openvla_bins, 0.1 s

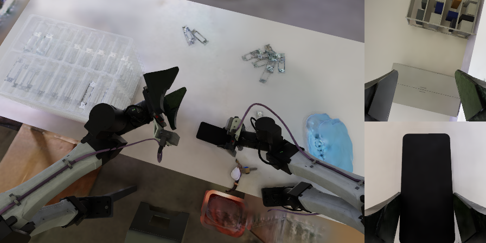R 165 65 736, -80 -14 58, 35 -89 28, 76. L -8 -98 465, 91 -41 -7, 22 35 91, 86. Camera 788, 0 -26 -97

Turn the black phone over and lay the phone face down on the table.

128 129 133 128 128 128 104 128 128 128 128 128 128 255
